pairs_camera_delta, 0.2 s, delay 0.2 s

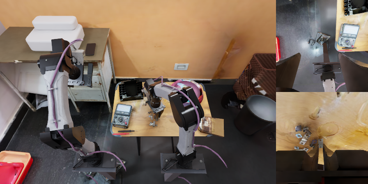R 121 146 979, 4 57 82, 89 -39 24, 9. L -266 -35 754, 5 10 99, 100 3 -5, 87. Camera 905, -3 -57 -82

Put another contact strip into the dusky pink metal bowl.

R: position x=-2 y=-28 z=-22 rotation rx=+6.1 ry=-2.5 rz=+1.6 grip=-9 | L: position x=+0 y=+0 z=+0
